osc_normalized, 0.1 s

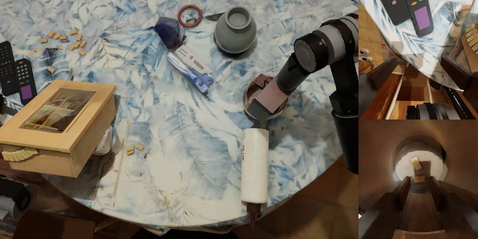R 557 -187 37, -1 0 -100, 77 -64 0, 30. L 477 468 95, -2 -1 -100, 2 -100 1, 74. Camera 370 -47 743, 18 10 -98, 9 -99 -9

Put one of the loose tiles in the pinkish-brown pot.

[0.000, 0.000, 0.000, 0.000, 0.000, 0.000, 0.07, 0.000, 0.000, 0.000, 0.000, 0.000, 0.000, -1.00]
